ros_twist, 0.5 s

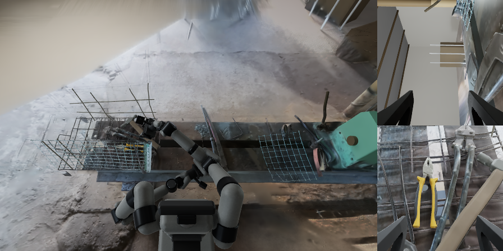R 498 266 208, 11 75 -65, 99 -12 3, 66. L 319 -124 124, 51 -86 0, -1 -1 -100, 53. Camera -123 4 1231, 54 -1 -84, 0 -100 1

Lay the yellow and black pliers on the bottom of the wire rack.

right_twist: {linear: {x: 0.000, y: 0.001, z: 0.000}, angular: {x: 0.00, y: 0.00, z: 0.00}}
right_gripper: {position: 0.067}
left_twist: {linear: {x: 0.000, y: 0.000, z: 0.000}, angular: {x: 0.00, y: 0.00, z: 0.00}}
left_gripper: {position: 0.054}
